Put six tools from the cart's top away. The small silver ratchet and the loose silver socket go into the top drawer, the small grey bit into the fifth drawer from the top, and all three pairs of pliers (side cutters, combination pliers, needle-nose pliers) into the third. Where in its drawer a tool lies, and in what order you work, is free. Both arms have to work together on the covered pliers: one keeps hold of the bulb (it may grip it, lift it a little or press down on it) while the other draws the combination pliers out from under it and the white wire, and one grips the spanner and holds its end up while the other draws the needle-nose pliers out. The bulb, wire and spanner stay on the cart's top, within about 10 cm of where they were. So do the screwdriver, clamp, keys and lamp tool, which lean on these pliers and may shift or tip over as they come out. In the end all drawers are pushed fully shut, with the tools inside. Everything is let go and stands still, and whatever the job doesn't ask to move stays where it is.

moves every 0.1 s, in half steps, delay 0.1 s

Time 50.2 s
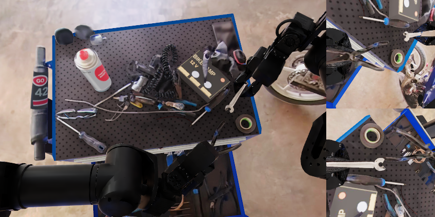C575 R557680309475593474420495560012e579606252 L528680261552577536565491424021e414612232

L499494508
L499494508
L499494508
L502494506
L502496504
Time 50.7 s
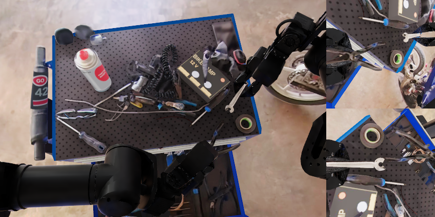C575 R557680309475593474420495560012e579606252 L528680261552577536565491425021e413612231

hold
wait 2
R500506500504500496490 L473498488502508500490
R500512500508500495490 L445496476504518502490
R506514496509500491490 L408494460504526504490
R506518496509500491490 L387492452506532502490
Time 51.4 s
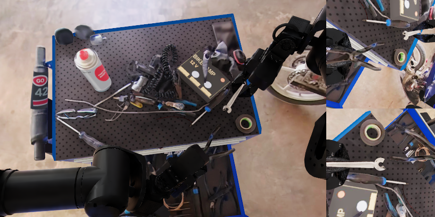C575 R556682309476595479420493560012e578601251 L521679258555577533558493419021e406611226

R506520496509500489490 L375490452506534502490
R508518495509500489490 L375490452506534502490
R508518495511500489490 L377502454506530502490
R508518497511500489490 L377518456506524502490
R506516494509500491490e497466490 L384546462502516502490
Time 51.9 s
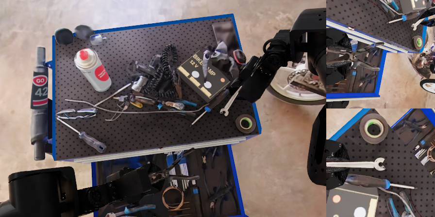C575 R555688309484598488420494559012e573589250 L492678246562576519530499405021e382609200

R506514494507500492490e507472488 L392568467498508500490
R492504495 L400586471
R492500497 L406596474
L413606478494496500490
L419612479494496500490
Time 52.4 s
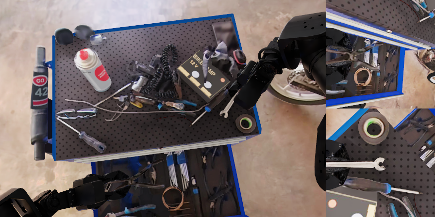C575 R556690309488599492419495559012e573585248 L466696242562576517524502403021e373616174

Re520498495 L441622484
Re522500495 L457632489
L476636492
L484638493
R504502498 L493632491
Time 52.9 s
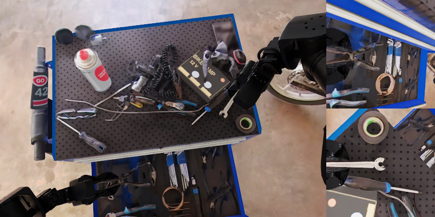C575 R556690309487599492419495559012e575585248 L454726242562576517525501403021e374622175

R504500498 L497626490
L501592490
Re518502497 L503562488
Re518502497 L507528488
L509510491
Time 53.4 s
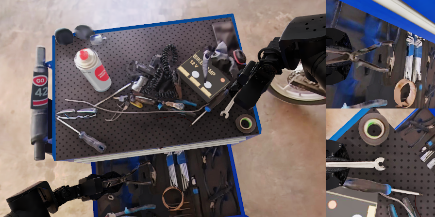C575 R557690309488599492419495559012e576585248 L452748242562577517526501403021e379631186

L509502493
L509502493
L509500493
L509500493
L509500493
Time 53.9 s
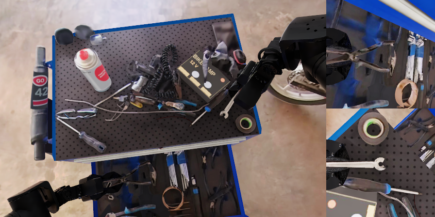C575 R556690309488599492419495559012e577585248 L452749242562577517526500403021e379632187

L509500493
L508500495
L506498494
L506498496
L506498496
L506498496
L506498496
L506498496
L506498496
L506498496
L506498496
L506498496
R500500500500500500516 L506498496500502498514
R500500500500500500516 L506498496500502498513
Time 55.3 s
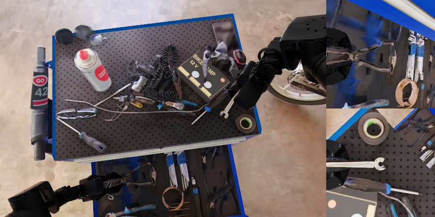C575 R556690309488599492419495559013e577585248 L452749241562577516526500403021e379632187

R500500500500500500514 L506498496500502500511
R500500500500500500506 L494502502
L492502503
L492502501
L494502502
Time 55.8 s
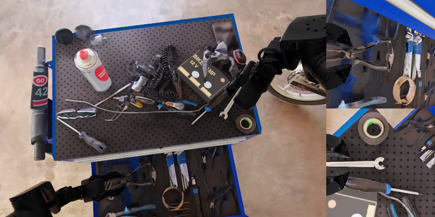C575 R556690309488599492419495559026e577584247 L454749240563576515524500403033e379631187

L494502502
R498478498 L496472502
R496454496 L496442502
R485428491500510504500 L507398509504502500500
R475418480497518508500 L513374513504506500500
R470440474495528512500e533446462 L526360524508514503500
R466464472493534514500e536460464 L534364528510518507500
